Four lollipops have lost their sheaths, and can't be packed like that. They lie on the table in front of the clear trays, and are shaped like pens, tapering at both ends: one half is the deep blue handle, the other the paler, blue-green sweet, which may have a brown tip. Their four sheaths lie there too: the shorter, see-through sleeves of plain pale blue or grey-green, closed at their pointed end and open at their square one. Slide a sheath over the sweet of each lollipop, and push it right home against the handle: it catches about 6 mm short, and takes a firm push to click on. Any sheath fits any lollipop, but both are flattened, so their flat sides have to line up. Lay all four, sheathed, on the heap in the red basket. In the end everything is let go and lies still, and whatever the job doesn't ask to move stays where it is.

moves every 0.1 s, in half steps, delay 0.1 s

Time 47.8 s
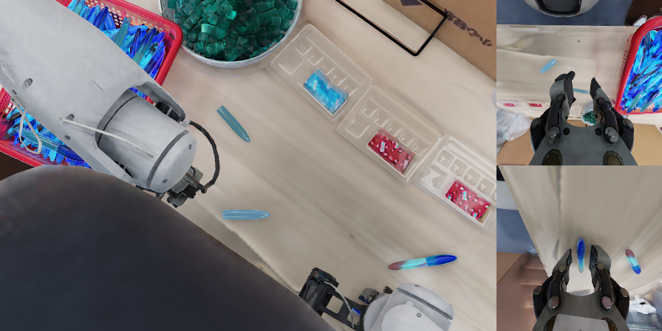C580 R547742231498600499550501587033e585637176 L476717278500600496428503569026e428605318

L583528471508590502500
L588534466506586501500
L578544468504570501500
L568550475504556501500
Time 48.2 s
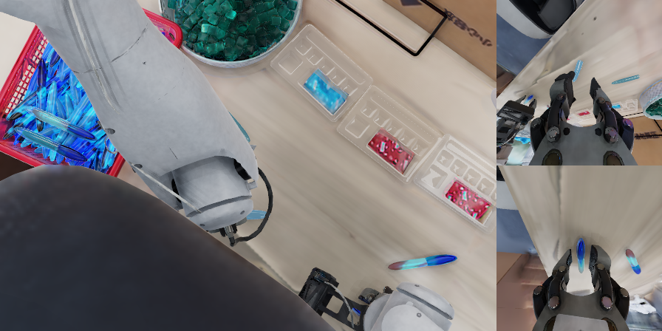C580 R547742231498600499550501587033e585637176 L493724271499600499481501598026e457600308

L540548485502536500500
L520540494502522500500
L504522501500510502500
L500508500
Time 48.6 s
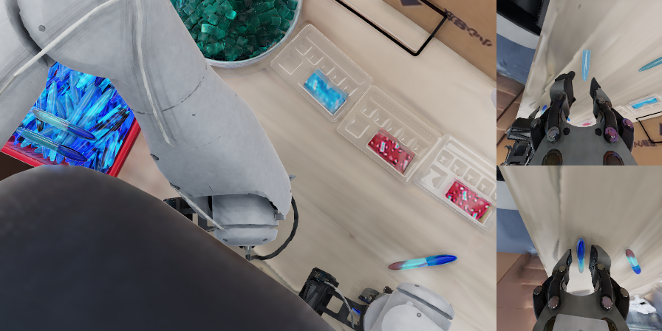C580 R547742231498600499550501587033e585637176 L498732269498600500500500600026e467603302

hold
hold
hold
hold
R500500500500498500467 L501516506502500500508
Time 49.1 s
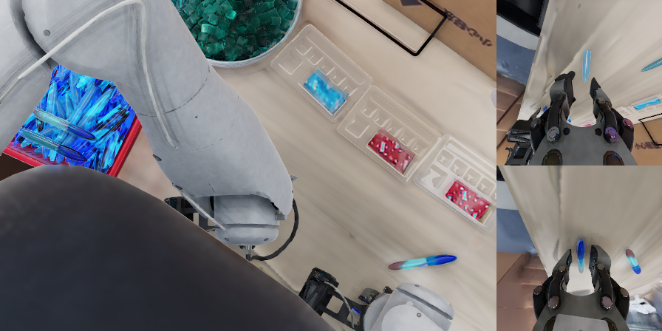C580 R547742231498600499550501587033e585637176 L498732269498600500500500600026e468605301

R500500500500498500467 L500532510502500500508
R500500500500500500479 L498540510500500500505
R500500500500500500488 L498540508
R500484500500500500488 L501532504
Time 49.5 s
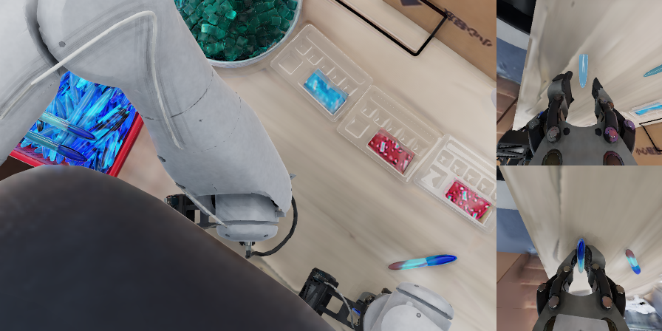C580 R547742231499600499550501587013e585637175 L498739272498600500500500600033e468609301

R500470500500500500488 L500524500
R502440502 L500514498
R503418505 L500508498
R503428507 L502504498
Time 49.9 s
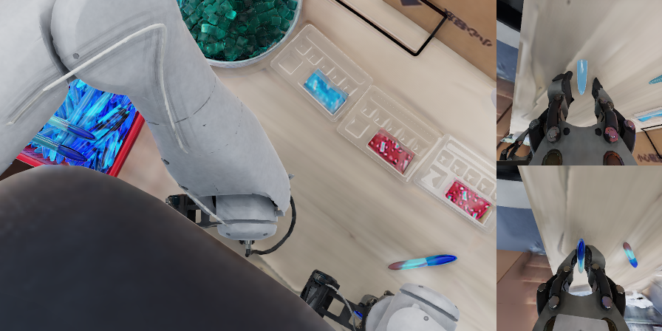C580 R547732230498600498550503587013e586634173 L498742272498600500500500600033e469612300

R503450507
R504474503
R504488503
hold
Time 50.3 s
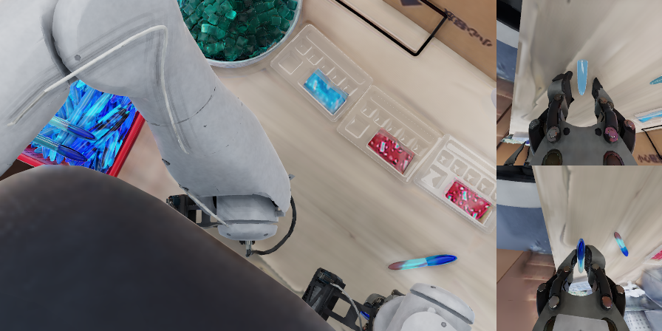C580 R547726231498600499550501587013e587631171 L498742272498600500500500600033e469612300

hold
hold
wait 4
L500500500500500500467
L500500500500500500467
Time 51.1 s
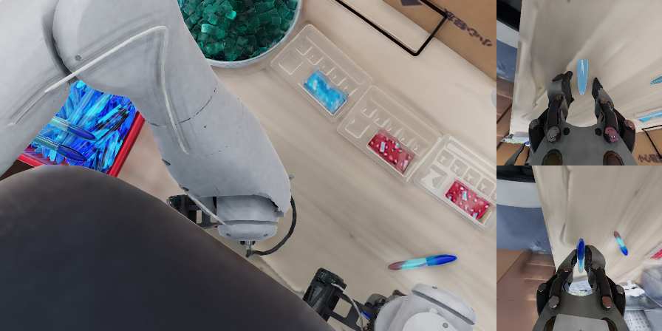C580 R547725231498600499550501587013e587630170 L498742272498600500500500600021e469612300

L500500500500500500479
L500500500500500500488
L500500500500500500488
L500500500500500500488
R499490504
R499480506
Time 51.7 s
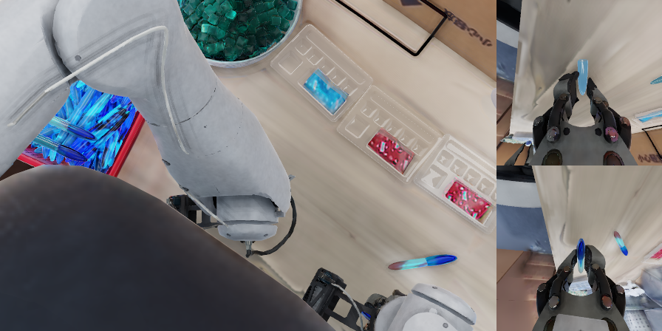C580 R547725231498600499550502587013e587630170 L498742272498600500500500600013e469612300

R497458518506500503490 L500482502
R493444527509500508490 L500466502
R492428539520506522490 L503446507490480488490
R491420547532510537490 L504436511482462478490
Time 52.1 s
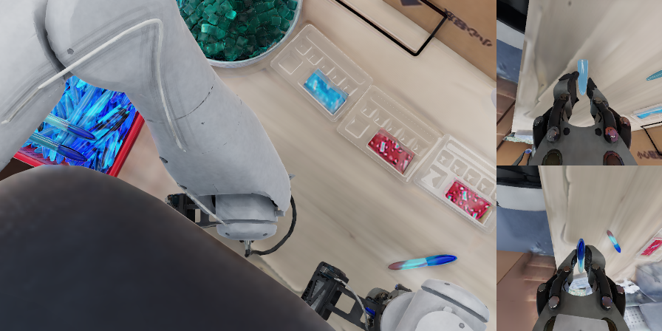C580 R545714236489599506550500587013e586627165 L498737271502600497496503600013e463609304

R497418546540516546490 L502434519468440473490
R497420544543516553490 L507434516459426470490
R500426541542516557490 L506440522450420474490
R505432540540518559490 L503446517445422479490
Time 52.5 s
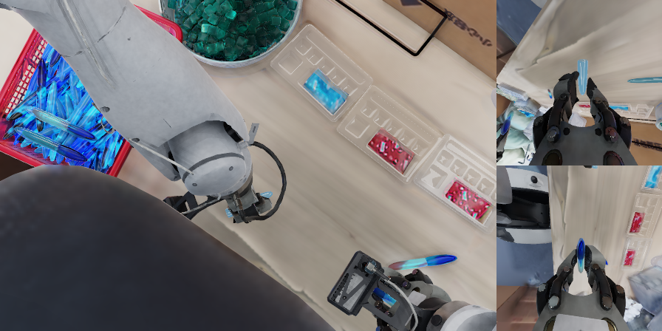C580 R541697246454581536558496582013e583623150 L500724274527594477454533582013e439607316

R501440537537516560490 L506450524440424484490
R499442536537514562490 L506450520434428485490
R495446536534510564490 L508454524431432491490
R492450533532508563490 L507458526425436496490e404546489
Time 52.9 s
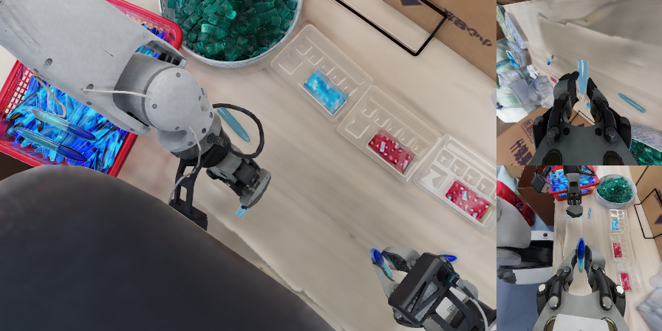C580 R541682254430539560566502576013e581624146 L501714276552574457429565526013e414613320

R485450536532504565490 L509456528421442499490e427546486
R482450539534500566490 L511456529418448500490
R477450544532498563490e512566574 L515456527416456504490
R472450548532496563490e503576580 L515454525413460506490
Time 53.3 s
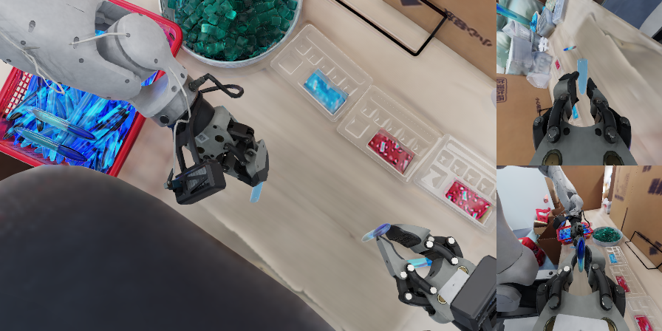C580 R538669262425488565563513576013e583632156 L504704281570544444430559459013e404621318

R467446553531494561490 L520452522411468507490
R463452556528492554490 L525450519411476509490
R459460555523494541490 L533452510423486507490e516546493
R455476552517496530490 L535454501434492505490e518544493
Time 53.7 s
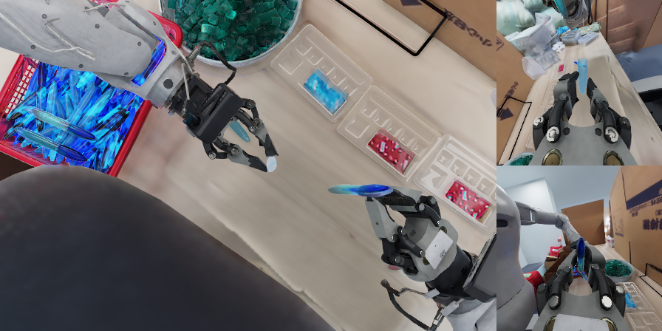C580 R533658273435448555555519582013e582644171 L509693284579513439438516423013e405628317

R462492539509498514490 L534462492461494501490
R468506526 L529474487486498499490
R485508513 L518482491
R495504505 L507488495
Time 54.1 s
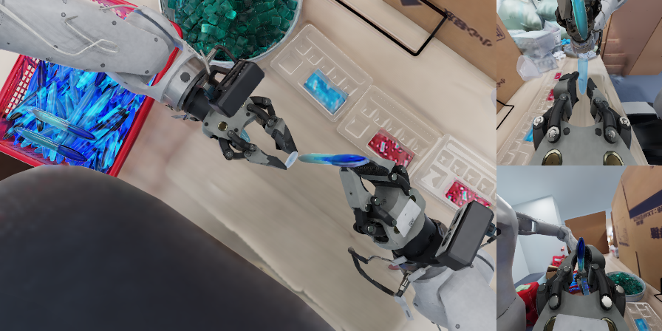C580 R527657279438442552552519583013e580650179 L514688283580503440440501420013e407632316

L502494500
L502494500
L502494502
L502494502
L502496502
hold
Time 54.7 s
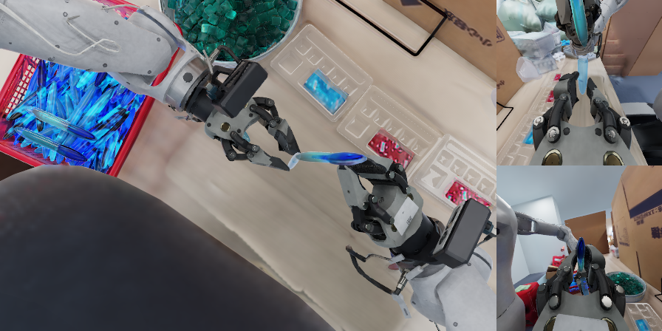C580 R527658279438442553553519583013e580650180 L514688283580502440440501420013e407632316

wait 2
L498494502504500503490
L495488503507502507490
L495486503509502508490
L495486503509502508490
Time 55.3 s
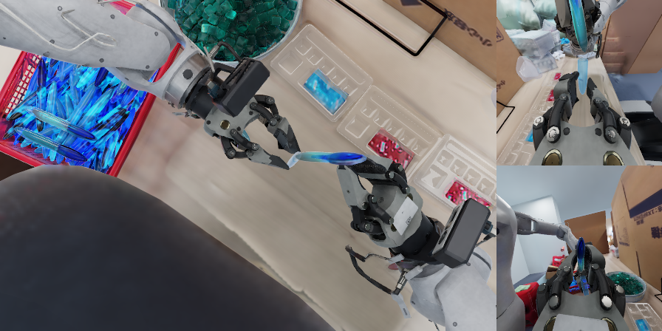C580 R527658279438442553553519583013e580650180 L514686283579507439439502421013e405629317

L494486501506502511490
L493484503506500513490
L494486501504498511490
L496488499500498508490
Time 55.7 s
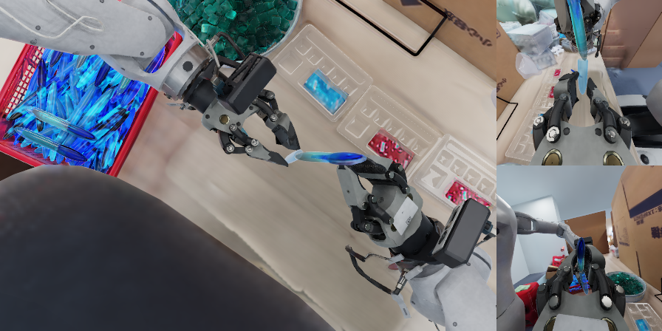C580 R527657279438442553553519583013e580650180 L514683284578516440439500421013e403625317

L494490497499500506490
L493490497499500506490
L490494500502498511490
L489492502504500513490
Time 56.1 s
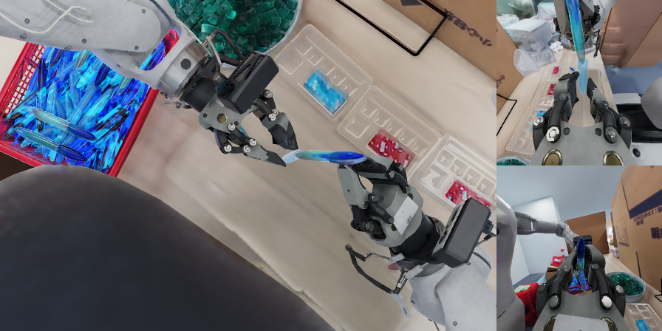C580 R527657279438442552553519583013e580650180 L512681283578521440440496420013e400621317

L492490500506500522490
L494488499507498528490
L496482499510498533490
L498480498512500535490
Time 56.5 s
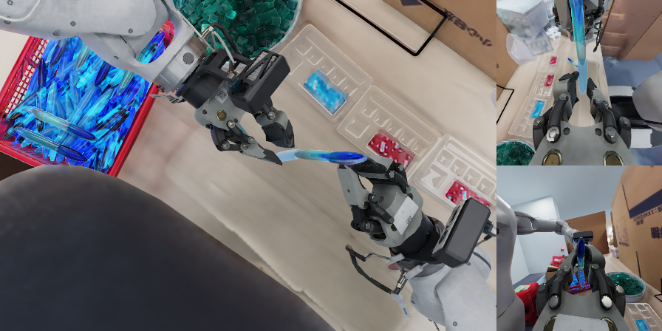C580 R527657279438442553553519583013e580650180 L511680284572539443443488419013e399616317

L504478499512502533490e509470504
L509478498511502529490e517474505
L507484495506502513490
L503494496
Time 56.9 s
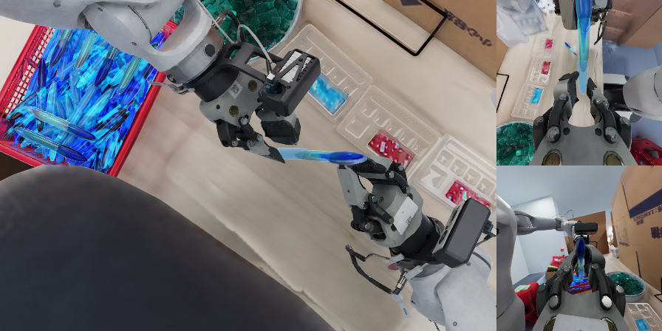C580 R527658279438442553553519583013e580650180 L512676283563555446445483418013e400610317

L498504498
L498504498
L498502498
L498502498
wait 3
L509490498
L518478493
L524468492
